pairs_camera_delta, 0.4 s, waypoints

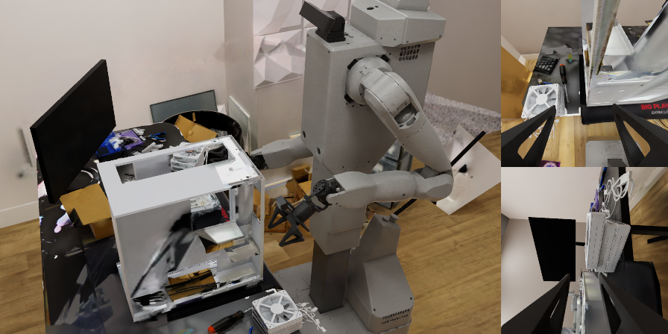R -173 -50 2368, -98 -11 18, 2 80 60, 46. L 85 219 1715, -74 66 12, -34 -52 78, 89. Camera 1378, 0 -83 -56

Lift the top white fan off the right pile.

R: position x=-8 y=+1 z=-1 rotation rx=-2.4 ry=+0.4 rz=+1.1 grip=+1 | L: position x=+0 y=+0 z=+0 rotation rx=+0.0 ry=+0.0 rz=+0.0
